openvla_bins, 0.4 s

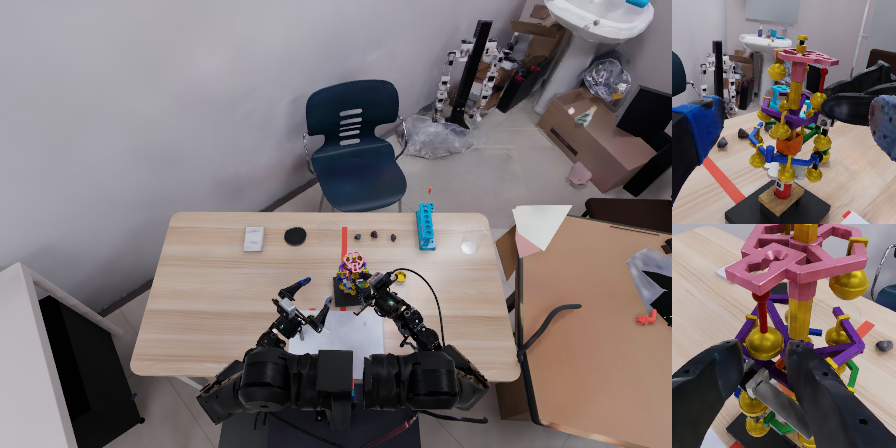R 59 155 1140, -66 -51 55, 74 -58 35, 19. L -47 181 1086, 65 -74 16, 72 53 -45, 80. Camera 1249, -2 -53 -85

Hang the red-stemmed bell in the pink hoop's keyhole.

127 128 126 128 128 128 0 128 128 128 128 128 128 226
